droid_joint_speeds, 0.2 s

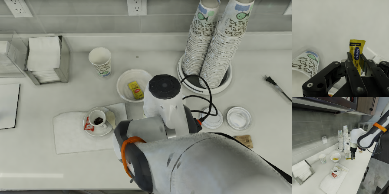R joints 15 9 5 -140 0 151 -26, 464 169 100, 1 2 -100, -72 70 0, 20. Camera 204 157 893, 44 7 -89, 14 -99 -1

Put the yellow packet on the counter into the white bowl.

[0.06, 0.22, -0.01, 0.33, -0.03, -0.11, 0.14, 1.00]
